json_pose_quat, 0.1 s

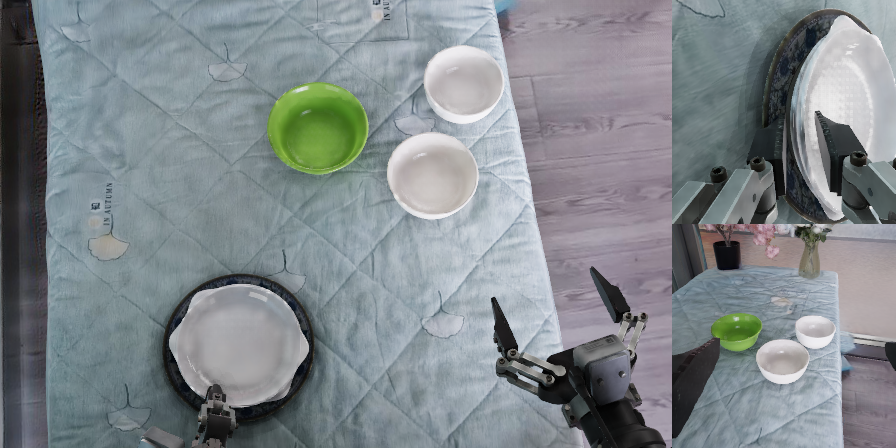R 423 -197 263, 95 17 -25, 18 -98 2, 100. L 397 147 29, 70 -1 -71, 67 -34 66, 18. Camera 153 34 1208, 35 -4 -94, -12 -99 0
{"right": {"position": [0.423, -0.197, 0.263], "rotation": [0.049, -0.787, -0.079, -0.610], "gripper": 0.100}, "left": {"position": [0.397, 0.147, 0.029], "rotation": [0.221, 0.760, 0.528, 0.306], "gripper": 0.018}}

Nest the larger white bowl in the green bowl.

{"left": {"position": [0.398, 0.146, 0.029], "rotation": [0.219, 0.761, 0.529, 0.304], "gripper": 0.020}}
